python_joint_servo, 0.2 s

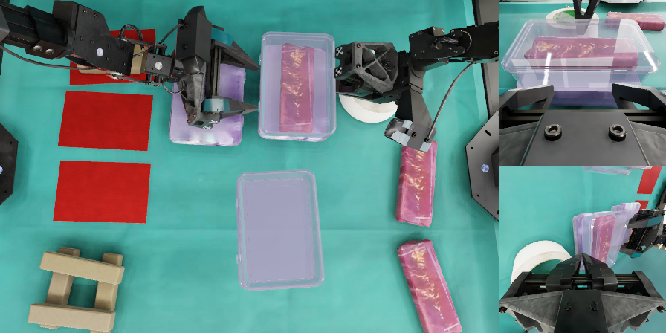R joints -30 -5 54 56 16 -166, 125 -148 62, 5 57 -82, 5 82 57, 0. L joints 24 23 38 39 -42 -21, 129 -11 60, -3 -92 -40, -100 3 0, 65. Camera -134 10 680, 21 -3 -98, 0 -100 3
right.servo_j([-0.532, -0.093, 0.940, 0.971, 0.281, -2.902])
right.gripper.move(0.000)
left.servo_j([0.421, 0.394, 0.667, 0.681, -0.729, -0.362])
left.gripper.move(0.065)

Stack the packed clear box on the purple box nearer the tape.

right.servo_j([-0.535, -0.083, 0.942, 1.011, 0.292, -2.936])
left.servo_j([0.414, 0.411, 0.652, 0.684, -0.742, -0.359])
